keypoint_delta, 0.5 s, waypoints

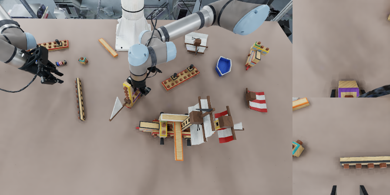R -430 627 394, 39 91 11, 27 0 -96, 44. L -11 685 350, 0 100 0, 83 0 -55, 46. Camera 704, 4 91 42, 100 -5 0

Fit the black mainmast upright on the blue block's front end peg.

R501500500498500505500500497 L512436504505500502493500499
